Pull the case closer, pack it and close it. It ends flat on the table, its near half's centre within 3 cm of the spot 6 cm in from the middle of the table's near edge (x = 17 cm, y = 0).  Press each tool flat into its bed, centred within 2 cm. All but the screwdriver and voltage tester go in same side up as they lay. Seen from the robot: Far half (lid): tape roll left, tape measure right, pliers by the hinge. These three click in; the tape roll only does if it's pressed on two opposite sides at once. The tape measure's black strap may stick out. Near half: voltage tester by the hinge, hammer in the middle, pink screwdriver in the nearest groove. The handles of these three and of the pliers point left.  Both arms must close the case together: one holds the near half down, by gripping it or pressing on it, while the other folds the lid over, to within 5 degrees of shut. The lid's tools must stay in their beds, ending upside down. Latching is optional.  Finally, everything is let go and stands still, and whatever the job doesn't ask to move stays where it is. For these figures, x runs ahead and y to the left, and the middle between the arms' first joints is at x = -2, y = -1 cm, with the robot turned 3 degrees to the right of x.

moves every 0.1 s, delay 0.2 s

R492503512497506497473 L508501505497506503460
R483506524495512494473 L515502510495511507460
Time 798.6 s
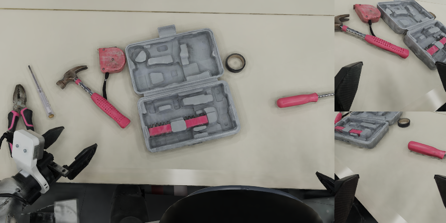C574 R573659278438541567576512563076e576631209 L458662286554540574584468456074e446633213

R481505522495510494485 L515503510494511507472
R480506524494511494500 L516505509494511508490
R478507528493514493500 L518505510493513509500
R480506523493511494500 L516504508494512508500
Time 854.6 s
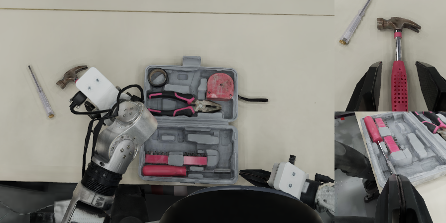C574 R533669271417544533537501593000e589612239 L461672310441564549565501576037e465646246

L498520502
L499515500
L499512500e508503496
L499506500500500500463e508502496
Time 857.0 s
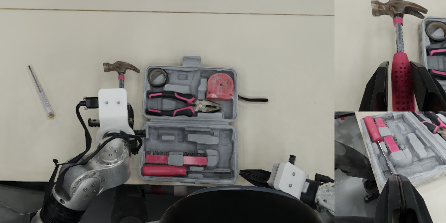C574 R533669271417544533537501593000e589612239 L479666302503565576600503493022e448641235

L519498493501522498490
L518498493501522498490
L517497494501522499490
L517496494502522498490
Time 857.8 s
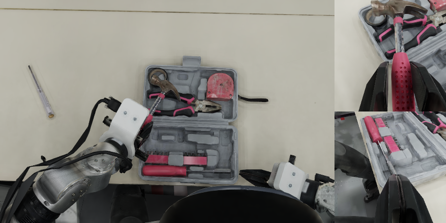C574 R533669271417544533537501593000e589612239 L492667294545566560580500439022e439632238

L516498495502521499490
L516497496502521498490
L515497495502522498490
L515498495502522499490
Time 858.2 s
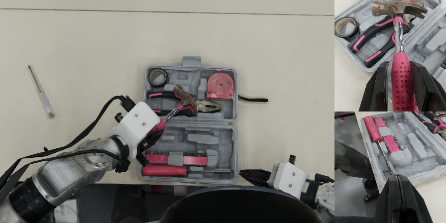C574 R533669271417544533537501593000e589612239 L497667291559566547563500422022e437629242

L515498495502522499490
L515498495502522499490
L514499495501522499490
L508498498501513499490
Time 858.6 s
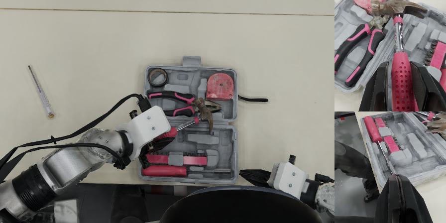C574 R533669271417544533537501593000e589612239 L503667287570565528538499407022e438628247

L508498499501512499490
L509497499502512498490
L510496500502513498490
L507496501502508498490
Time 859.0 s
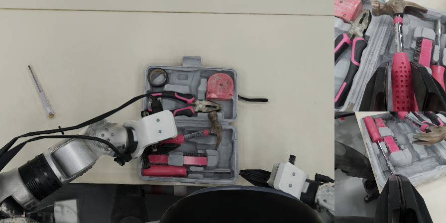C574 R533669271417544533537501593000e589612239 L506668285574565514520499402022e439627251

L506495502502507498490
L507495502502508498490
L509495502502510498490
L509495501502510498490
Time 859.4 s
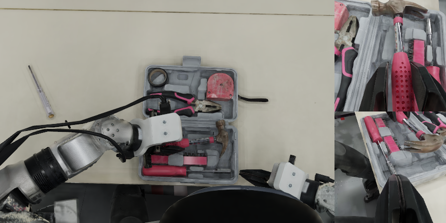C574 R533669271417544533537501593000e589612239 L508669283576565505508499400022e440627254

L506495502502507498490
L503495504502503498490
L502495506
L502494507502499498490
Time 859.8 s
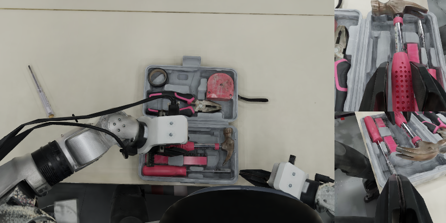C574 R533669271417544533537501593000e589612239 L509669281576565497498498400022e442627256

L502493507502499498490
L502493507502499498490
L502494506
L501496504
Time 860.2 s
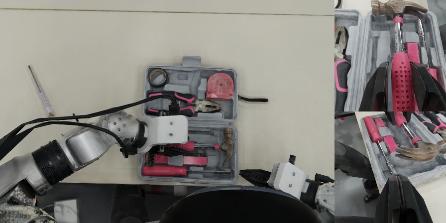C574 R533669271417544533537501593000e589612239 L510668282576565498498500400022e442627256

L501498502
L501498501
hold
hold
